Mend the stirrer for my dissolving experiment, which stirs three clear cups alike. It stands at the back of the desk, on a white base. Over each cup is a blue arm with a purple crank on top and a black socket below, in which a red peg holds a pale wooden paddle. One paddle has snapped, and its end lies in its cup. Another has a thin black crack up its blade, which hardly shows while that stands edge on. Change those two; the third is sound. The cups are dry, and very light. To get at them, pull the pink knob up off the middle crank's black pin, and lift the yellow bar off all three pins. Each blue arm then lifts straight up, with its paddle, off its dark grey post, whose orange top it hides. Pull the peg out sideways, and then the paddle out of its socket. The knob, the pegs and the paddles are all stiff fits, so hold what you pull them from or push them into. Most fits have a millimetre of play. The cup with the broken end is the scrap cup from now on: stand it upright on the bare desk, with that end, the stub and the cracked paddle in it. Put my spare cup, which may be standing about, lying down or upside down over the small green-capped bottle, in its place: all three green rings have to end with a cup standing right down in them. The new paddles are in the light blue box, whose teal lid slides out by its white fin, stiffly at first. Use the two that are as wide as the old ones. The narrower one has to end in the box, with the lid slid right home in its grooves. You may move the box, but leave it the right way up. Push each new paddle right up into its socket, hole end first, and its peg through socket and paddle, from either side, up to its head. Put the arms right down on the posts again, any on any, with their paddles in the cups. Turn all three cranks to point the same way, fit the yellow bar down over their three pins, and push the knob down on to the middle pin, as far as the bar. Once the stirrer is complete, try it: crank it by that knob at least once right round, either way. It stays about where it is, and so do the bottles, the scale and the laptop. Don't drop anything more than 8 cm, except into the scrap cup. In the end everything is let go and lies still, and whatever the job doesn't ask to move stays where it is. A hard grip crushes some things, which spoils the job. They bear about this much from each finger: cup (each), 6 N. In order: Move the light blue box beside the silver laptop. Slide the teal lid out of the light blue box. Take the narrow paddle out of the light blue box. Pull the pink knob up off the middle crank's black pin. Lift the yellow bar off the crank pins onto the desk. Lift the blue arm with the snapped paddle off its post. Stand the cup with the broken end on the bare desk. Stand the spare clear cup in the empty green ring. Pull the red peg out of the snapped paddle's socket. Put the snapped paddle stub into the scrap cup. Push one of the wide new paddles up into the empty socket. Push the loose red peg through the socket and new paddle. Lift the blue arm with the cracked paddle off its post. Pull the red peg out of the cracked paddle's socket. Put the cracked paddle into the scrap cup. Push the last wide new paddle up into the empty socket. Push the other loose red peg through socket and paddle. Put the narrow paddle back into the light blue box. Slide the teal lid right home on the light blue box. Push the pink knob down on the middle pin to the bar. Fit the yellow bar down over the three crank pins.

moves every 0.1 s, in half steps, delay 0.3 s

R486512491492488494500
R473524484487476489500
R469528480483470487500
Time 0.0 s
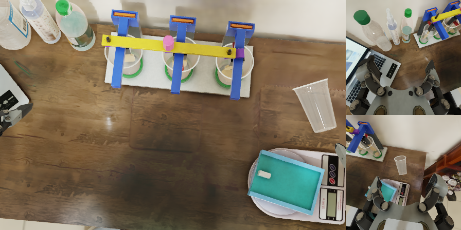C581 R593702271490555583599500512121e566693153 L422698297533557575591503458121e411688175

R471530480483470487500
R471528480483470485500
R469530478483470485500
R467528480483470487500
R469530480483470487500e574462496
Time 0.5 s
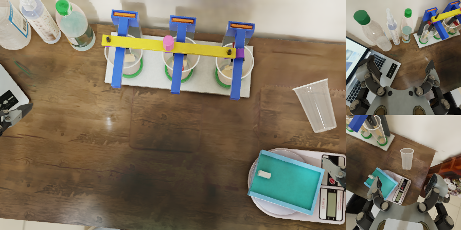C581 R585708267478567571593492536121e575689152 L422698297533557575591503458121e411688175

R469528480483470485500e582454499
R471532476481468485500
R469530478483468487500
R471528480483470485500e573454522
R471526480483470485500e578446529
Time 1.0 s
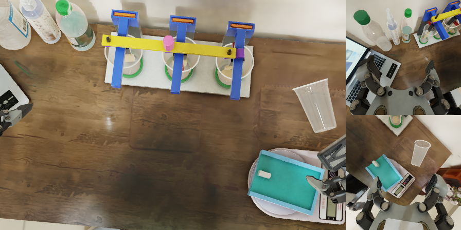C581 R577716261470580552578489561121e590682153 L422698297533557575591503458121e411688175

R473528478483468485500
R473528480483470485500
R471526482485470485500e561452556
R473522484487472487500e559448558
R485520483487474487500
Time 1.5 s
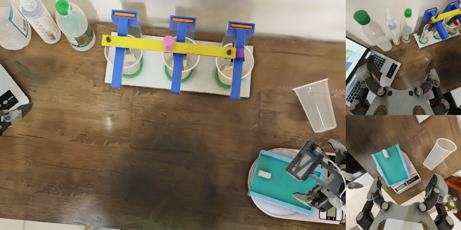C581 R570723256470590531558492581121e605673161 L422698297533557575591503458121e411688175

R487516489489480489500
R490508497494490494500e520476531
R490504499498492498500e522472527
R498506496496490494500
R494508496494490496500
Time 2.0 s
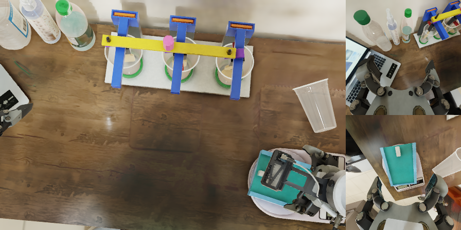C581 R564727253473595516542497591121e613666172 L422698297533557575591503458121e411688175

R490506497496492498500e509492525
R490506497496494498500e511486525
R496506496496492494500
R494506498496492496500
R494502502
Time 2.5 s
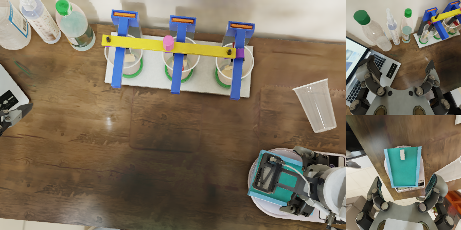C581 R562729251475596510534499594121e615664177 L422698297533557575591503458121e411688175

R496500502e505490510
Re508486506
hold
hold
hold
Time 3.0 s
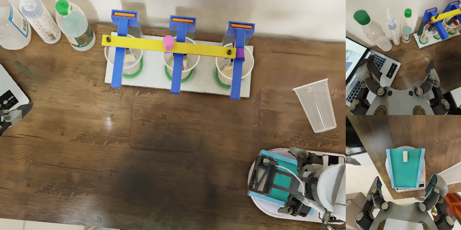C581 R561730251477597507531500595121e615664179 L422698297533557575591503458121e411688175

hold
R502516502
R506532502
R502548498
R500550494
R496544494e498506504
R498526494e504496506
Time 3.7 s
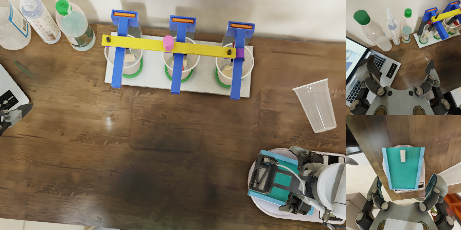C581 R563735252477597509531499595121e615664180 L422698297533557575591503458121e411688175

R502508498
hold
R502502500500500498460
R502502498500500498460
R500502500500500500460
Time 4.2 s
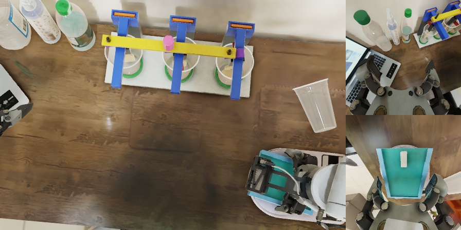C581 R562741252476597508531500595121e614666180 L422698297533557575591503458121e411688175

R500502500500500500460
R500502500500500500460
R500494500
R500486500
R500468500
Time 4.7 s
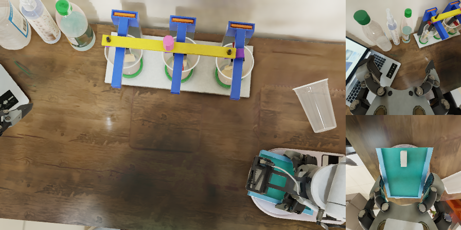C581 R562741251477597508531500595110e615665180 L422698297533557575591503458121e411688175

R502454502
R504468504
R504488504
hold
hold
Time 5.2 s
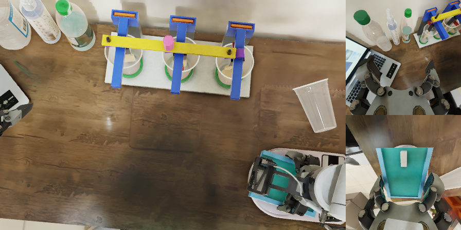C581 R562734251477597507531500595110e615664181 L422698297533557575591503458121e411688175

hold
R471500508500498500490
R441502513500494500490
R417504515500492504490
R447502511502494504490e486520533
R449502513502494502490e490512537
R445504515500494498490
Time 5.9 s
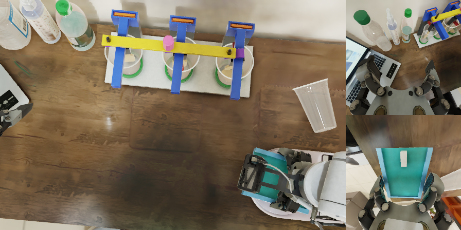C581 R554735253478597506528500596110e612669185 L422698297533557575591503458121e411688175

R423504517500492502490
R449502511500494502490
R449502509500494502490e489502543
R439504512500494500490e483502557
R427504516500490502490
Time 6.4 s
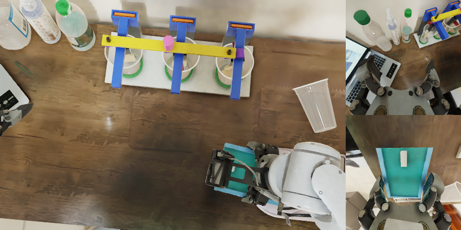C581 R540735256476597506523500597110e606676194 L422698297533557575591503458121e411688175

R453502511500494502490
R451502511500494502490
R439504514500492500490e473502556
R421504513500490502490e466498566
R455502511502494500490
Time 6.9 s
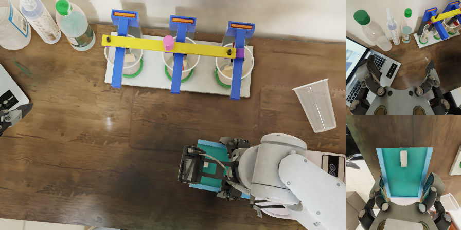C581 R528736259476597504519501598110e600679205 L422698297533557575591503458121e411688175

R453502511502494500490
R439506512500492500490e463498552
R421504513500492502490e454494563
R455502511500494500490
R453500509500494500490
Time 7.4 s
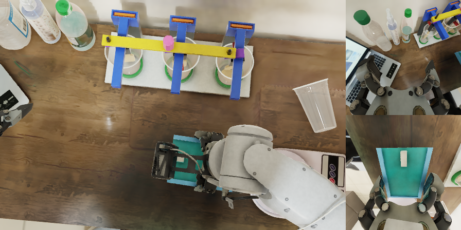C581 R512737262475597502513501599110e592680215 L422698297533557575591503458121e411688175

R439504512500492500490e457490550
R421504513500490500490e448484559
R455502511502494498490
R453500509502494500490
R441506511500492500490e453484541
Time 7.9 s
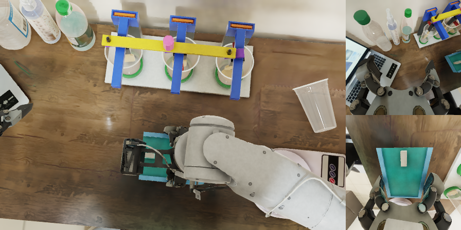C581 R498738265475597501508501600110e582678227 L422698297533557575591503458121e411688175

R423504513500490502490e441478549
R455502511
R453502509500494500490
R439506510500494500490
R421502511500492500490e430478534
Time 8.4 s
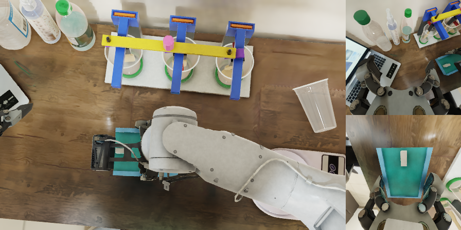C581 R485739268474597500502501600110e571674236 L422698297533557575591503458121e411688175

R451500507500494500490e458472530
R455500511502494500490
R443506515500492500490
R423504511500490500490
R451500507
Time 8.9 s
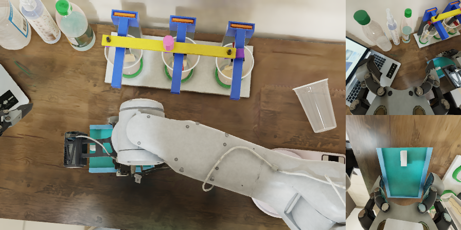C581 R472740271474597498498501600110e558671241 L422698297533557575591503458121e411688175

R451504507502494500490
R441510513500494500490
R437506508500494500490e430478502
R458518506
R478532505502496500490
